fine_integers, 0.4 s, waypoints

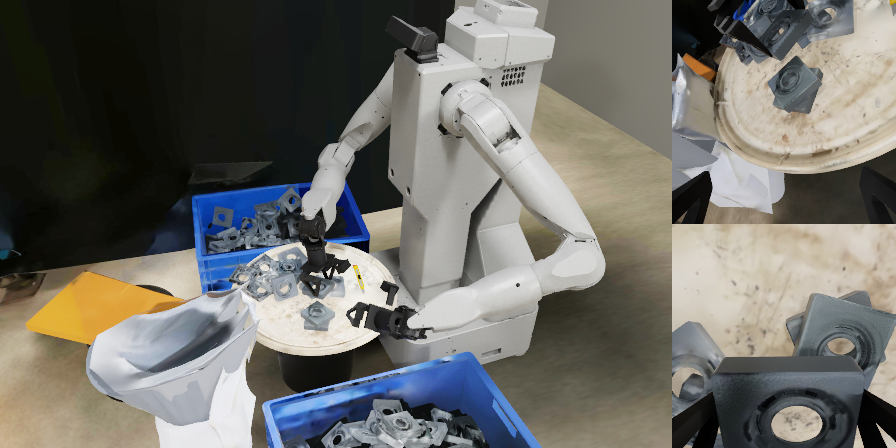R 422 83 100, -9 15 -98, 76 65 3, 80. L 383 319 162, 31 -81 -50, -83 3 -56, 89. Camera 881 1502 1352, -28 -78 -56, -94 34 0
42242,8325,10016,-12432,-27187,-1494,8049,38345,31934,16238,14594,-20549,14135,8916

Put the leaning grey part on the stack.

44400,13103,8897,-13306,-27679,-389,5408,38351,31950,16250,14602,-20541,14145,8916
